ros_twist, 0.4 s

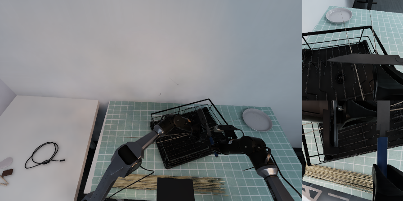R 262 -233 207, 31 25 -92, 12 -97 -22, 15. L 361 -203 192, 11 -81 -58, -99 -15 2, 3. Camera -50 53 925, 63 4 -77, 6 -100 0

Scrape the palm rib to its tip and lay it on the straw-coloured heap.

right_twist: {linear: {x: 0.013, y: -0.106, z: 0.000}, angular: {x: -0.01, y: 0.02, z: -0.02}}
right_gripper: {position: 0.000}
left_twist: {linear: {x: -0.002, y: 0.001, z: -0.003}, angular: {x: 0.01, y: 0.02, z: 0.00}}
left_gripper: {position: 0.000}
